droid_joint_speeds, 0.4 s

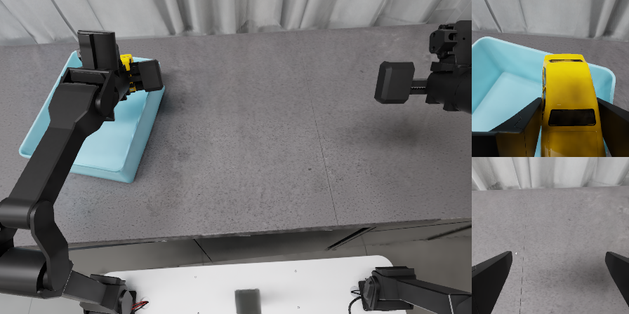R joints -1 80 106 -67 0 1, 347 -301 274, 76 0 -66, -2 -100 -2, 86. L joints -9 96 90 -33 -14 -10, 483 267 151, 78 12 -62, 15 -99 -1, 40. Camera 10 18 686, 43 0 -90, -4 -100 -1

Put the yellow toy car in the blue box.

[0.00, 0.00, 0.00, 0.00, 0.00, 0.00, 0.00, 0.40, 0.22, 0.25, -0.04, -0.04, -0.02, 1.00]
